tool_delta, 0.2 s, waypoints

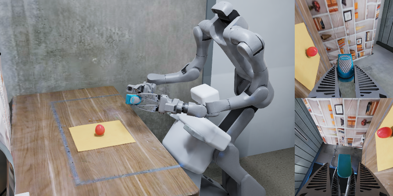R -75 661 1838, -24 -16 -96, -20 97 -11, 84. L -48 661 1775, -98 -13 12, 15 -97 20, 49. Camera 845, 0 34 94, 100 0 0

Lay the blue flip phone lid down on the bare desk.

R503497530501501500499 L501504499494501492493
